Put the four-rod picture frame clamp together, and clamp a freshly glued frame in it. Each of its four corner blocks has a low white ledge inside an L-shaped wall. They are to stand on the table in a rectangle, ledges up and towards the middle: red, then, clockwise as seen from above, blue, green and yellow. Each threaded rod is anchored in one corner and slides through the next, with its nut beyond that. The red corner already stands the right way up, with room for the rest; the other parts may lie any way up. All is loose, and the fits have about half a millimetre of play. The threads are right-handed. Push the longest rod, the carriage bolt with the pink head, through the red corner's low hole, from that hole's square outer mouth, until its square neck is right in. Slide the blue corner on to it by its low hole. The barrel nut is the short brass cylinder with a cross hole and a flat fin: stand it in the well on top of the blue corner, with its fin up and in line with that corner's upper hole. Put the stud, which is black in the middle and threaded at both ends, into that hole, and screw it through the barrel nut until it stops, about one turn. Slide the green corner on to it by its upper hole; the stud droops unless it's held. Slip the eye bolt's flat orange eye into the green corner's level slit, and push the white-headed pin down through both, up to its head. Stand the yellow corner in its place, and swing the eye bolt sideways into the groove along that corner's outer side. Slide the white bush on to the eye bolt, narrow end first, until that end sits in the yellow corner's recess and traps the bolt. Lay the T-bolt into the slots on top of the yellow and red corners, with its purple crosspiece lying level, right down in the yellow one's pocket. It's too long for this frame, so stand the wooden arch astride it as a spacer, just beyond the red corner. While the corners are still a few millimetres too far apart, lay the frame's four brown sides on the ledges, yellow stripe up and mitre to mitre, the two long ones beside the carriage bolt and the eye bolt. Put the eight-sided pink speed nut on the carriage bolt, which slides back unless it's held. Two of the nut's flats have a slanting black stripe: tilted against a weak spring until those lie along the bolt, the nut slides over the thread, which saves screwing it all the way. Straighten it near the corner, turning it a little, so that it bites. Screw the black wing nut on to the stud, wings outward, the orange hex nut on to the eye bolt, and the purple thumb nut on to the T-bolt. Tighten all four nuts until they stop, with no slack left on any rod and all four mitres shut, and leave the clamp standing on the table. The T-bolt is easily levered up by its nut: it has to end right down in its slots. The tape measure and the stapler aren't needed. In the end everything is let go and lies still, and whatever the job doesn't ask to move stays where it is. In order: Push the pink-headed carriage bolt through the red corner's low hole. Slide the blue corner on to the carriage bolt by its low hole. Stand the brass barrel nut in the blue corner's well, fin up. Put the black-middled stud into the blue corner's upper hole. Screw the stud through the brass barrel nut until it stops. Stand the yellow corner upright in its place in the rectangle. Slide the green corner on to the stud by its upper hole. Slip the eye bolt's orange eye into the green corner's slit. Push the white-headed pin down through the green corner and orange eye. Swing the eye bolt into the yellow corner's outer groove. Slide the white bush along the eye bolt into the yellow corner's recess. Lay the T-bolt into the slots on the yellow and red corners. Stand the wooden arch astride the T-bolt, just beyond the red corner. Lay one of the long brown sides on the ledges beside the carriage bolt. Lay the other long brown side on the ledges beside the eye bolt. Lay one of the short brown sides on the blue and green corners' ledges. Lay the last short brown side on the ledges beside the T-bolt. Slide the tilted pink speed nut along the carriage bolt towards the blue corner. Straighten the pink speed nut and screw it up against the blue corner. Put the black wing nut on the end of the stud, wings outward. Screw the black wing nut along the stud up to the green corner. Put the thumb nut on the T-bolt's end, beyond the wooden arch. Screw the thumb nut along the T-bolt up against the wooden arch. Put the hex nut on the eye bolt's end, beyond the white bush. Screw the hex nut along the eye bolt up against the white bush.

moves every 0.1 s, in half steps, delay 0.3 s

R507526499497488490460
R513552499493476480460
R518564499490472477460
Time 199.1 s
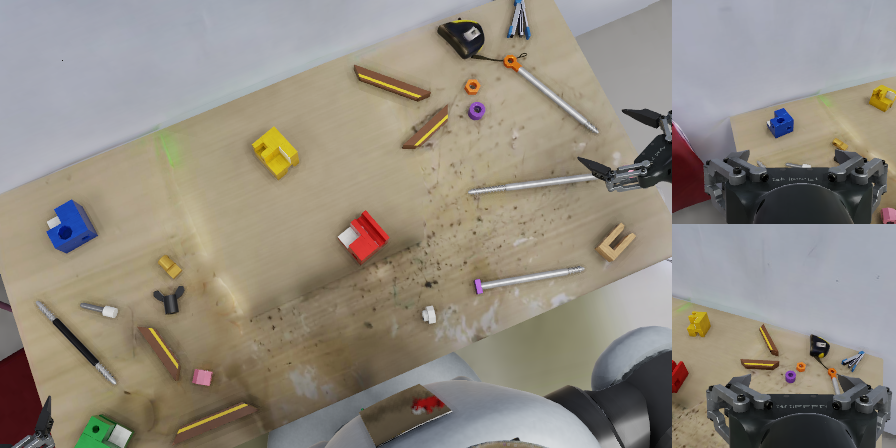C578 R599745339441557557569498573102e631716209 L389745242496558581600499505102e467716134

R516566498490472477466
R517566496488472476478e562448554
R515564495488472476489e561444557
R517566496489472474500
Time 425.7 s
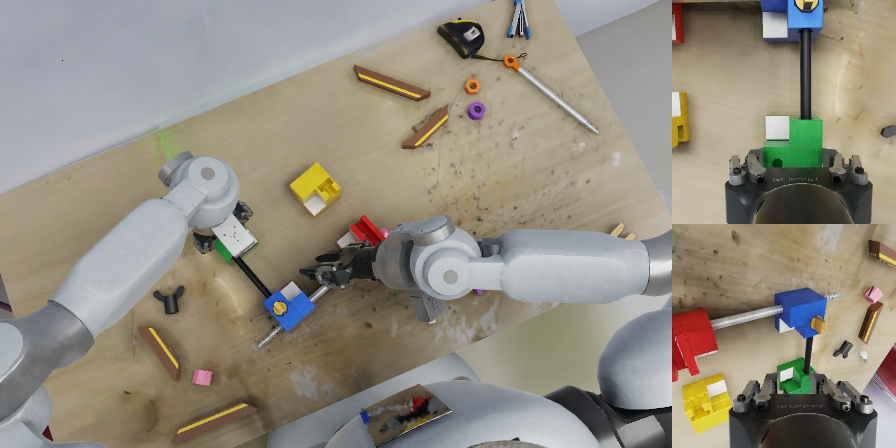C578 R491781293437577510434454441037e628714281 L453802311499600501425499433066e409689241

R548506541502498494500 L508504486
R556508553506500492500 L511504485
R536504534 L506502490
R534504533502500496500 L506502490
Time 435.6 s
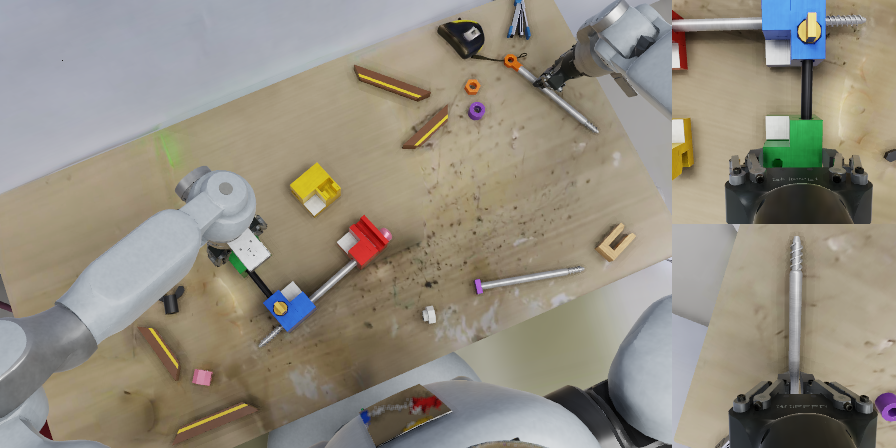C578 R600810387482596519432501427012e633682304 L459803305499600500425499434066e409688242

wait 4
R492470499
R481438499500498500490
R457410495501486498490
R440406482502474496490
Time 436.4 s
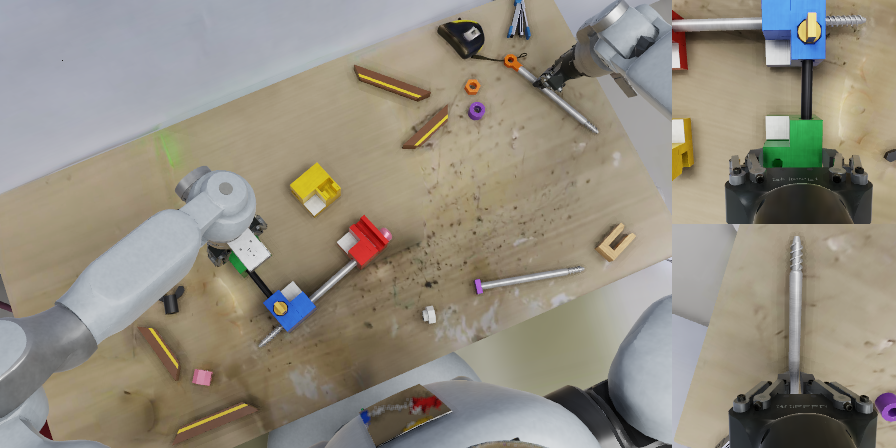C578 R600809387482597519431501427013e633681303 L459803305499600500425499434066e409688242

R431428474501470498490
R436452472499472497490
R442466472499474497490
R440474473499472497490
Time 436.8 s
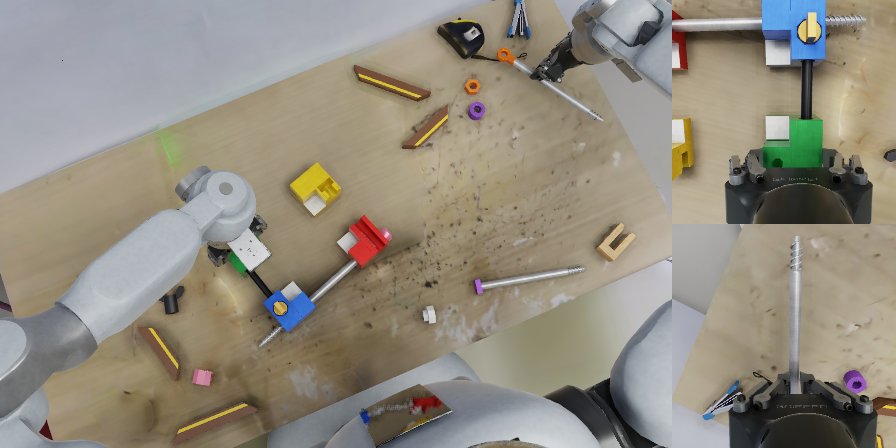C578 R592794384483597517441503420013e638674301 L459803305499600500425499434066e409688242

R438482468498470495490
R443488475499474497490
R439492475498474499490
R440498473499472497490e477486525
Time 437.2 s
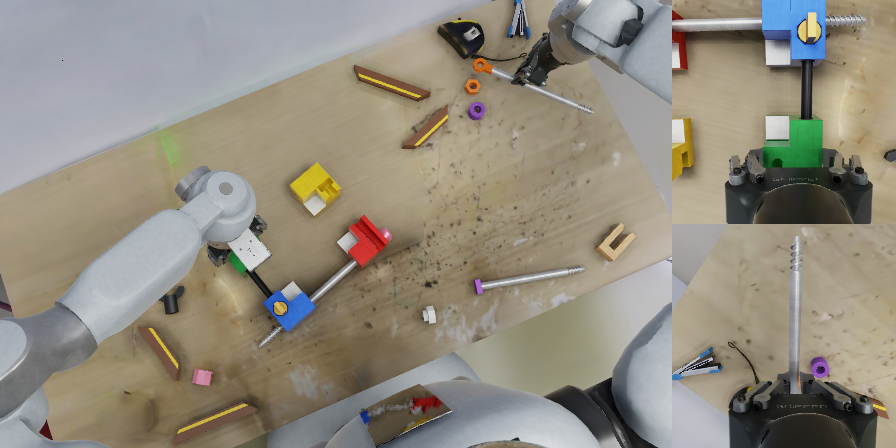C578 R581788378483598512458504409013e638671302 L459803305499600500425499434066e409688242

R439498475501474498490e477486525
R443496475499474497490
R438498472499470497490
R441498476499474497490
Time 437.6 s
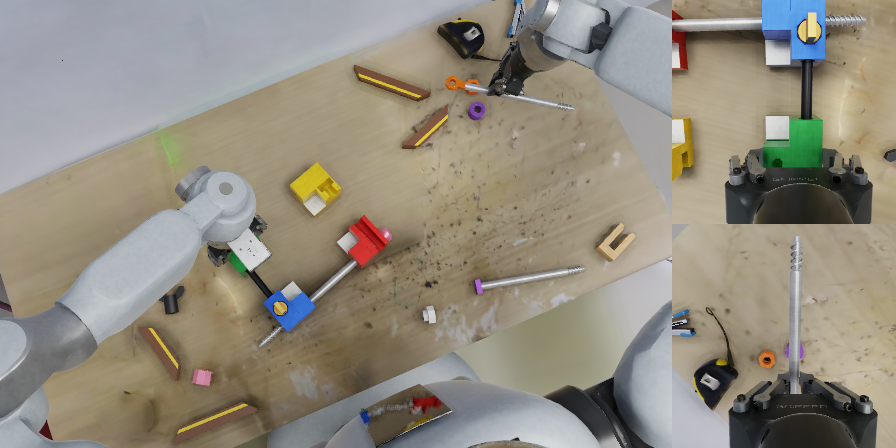C578 R570787372483598508476503403013e634669306 L459803305499600500425499434066e409688242

R442498474498474499490
R435498473498470499490
R441498476498474499490
R441496476500474500490e462480530
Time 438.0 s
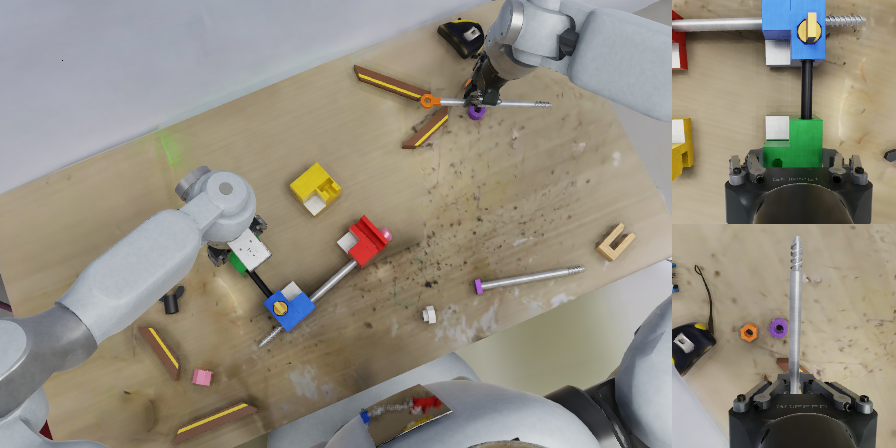C578 R559787367484599504495503400013e629668310 L459803305499600500425499434066e409688242

R440498473500470500490e454476533
R445496475499472497490
R445498475499474497490
R437498474498470499490
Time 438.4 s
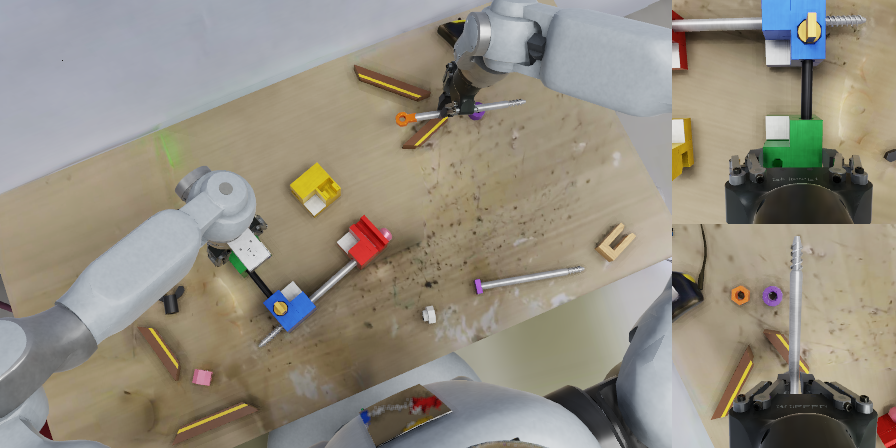C578 R547787361483599499515502401013e622667315 L459803305499600500425499434066e409688242

R444498477497474501490
R445498482500476500490e448476526
R442500478500472500490e438472529
R446496480500474500490
